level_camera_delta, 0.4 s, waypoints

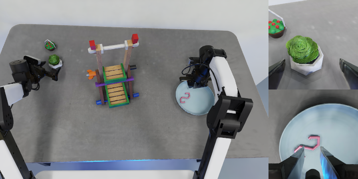R 336 772 446, -5 100 1, 100 5 6, 22. L -348 793 547, 33 48 81, 93 -3 -36, 84. Camera 842, 7 88 48, 100 -8 0

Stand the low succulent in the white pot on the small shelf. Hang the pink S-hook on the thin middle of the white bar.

R510505495495498495499 L485495505502494503501
